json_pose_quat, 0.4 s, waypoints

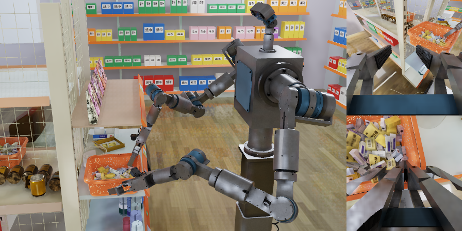R 558 -169 55, 41 -7 -91, -17 -98 0, 0. L 602 212 148, 61 -61 -50, -71 -71 0, 63. Base. Camera 522 1462 886, -10 -93 -34, -99 10 0
{"right": {"position": [0.558, -0.169, 0.055], "rotation": [0.019, 0.974, -0.085, 0.211], "gripper": 0.000}, "left": {"position": [0.602, 0.212, 0.148], "rotation": [0.191, 0.799, -0.333, 0.463], "gripper": 0.063}, "base": [0.000, 0.000, 0.000]}

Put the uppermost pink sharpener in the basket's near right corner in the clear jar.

{"right": {"position": [0.558, -0.168, 0.052]}, "left": {"position": [0.601, 0.212, 0.148], "rotation": [0.190, 0.799, -0.334, 0.463], "gripper": 0.062}}
